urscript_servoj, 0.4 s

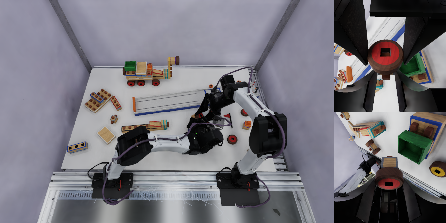R joints 9 97 76 -60 -43 27, 279 -131 156, 1 69 -72, -26 -70 -67, 51. L joints -76 119 83 -7 -64 5, 264 -102 132, 95 -8 -30, -27 -69 -67, 31. Camera -173 15 960, 51 2 -86, 1 -100 -2
servoj([0.1530, 1.6886, 1.3189, -1.0509, -0.7424, 0.4794]) # right
rq_move(101) # right
servoj([-1.3187, 2.0730, 1.4420, -0.1232, -1.1214, 0.0846]) # left
rq_move(161) # left

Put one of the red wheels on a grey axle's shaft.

servoj([0.1465, 1.7049, 1.3297, -1.0699, -0.7534, 0.4620]) # right
rq_move(223) # right
servoj([-1.3208, 2.0605, 1.4271, -0.0879, -1.1183, 0.0851]) # left
rq_move(255) # left
